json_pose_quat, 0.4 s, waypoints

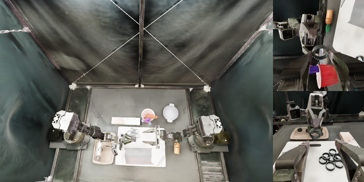R -21 -34 141, -1 100 -1, 100 1 0, 52. L -37 31 134, -5 -99 -15, -12 15 -98, 31. Camera -219 15 1234, 45 1 -89, 2 -100 0
{"right": {"position": [-0.021, -0.034, 0.141], "rotation": [0.500, -0.500, -0.505, -0.495], "gripper": 0.052}, "left": {"position": [-0.037, 0.031, 0.134], "rotation": [0.057, 0.028, -0.756, 0.651], "gripper": 0.031}}

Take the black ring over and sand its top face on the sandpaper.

{"right": {"position": [-0.021, -0.035, 0.141], "rotation": [0.499, -0.499, -0.505, -0.496]}, "left": {"position": [-0.027, 0.014, 0.142], "rotation": [0.015, 0.005, -0.724, 0.689], "gripper": 0.024}}
